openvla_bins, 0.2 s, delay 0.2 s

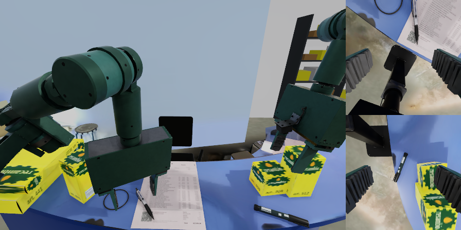R 281 101 408, -17 91 37, 2 -38 93, 80. L -88 186 382, -6 86 51, 90 -17 40, 80. Base. Camera 451, -1 -93 -38

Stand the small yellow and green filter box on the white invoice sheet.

128 128 128 128 128 128 255 128 128 128 128 128 128 255 136 127 128
